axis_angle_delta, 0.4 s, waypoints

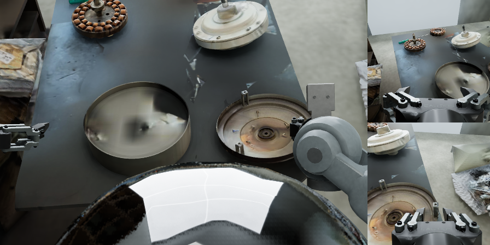R 676 -190 72, 74 -12 -66, -7 -99 9, 37. L 546 328 227, 80 -21 -56, -26 -97 -1, 101. Camera -12 -1 866, 65 7 -76, 5 -100 -5

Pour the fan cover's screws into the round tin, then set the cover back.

right position: 1.6 -0.7 -2.2; rotation: -0.88 -0.14 -0.45 0.4; gripper: 3.1
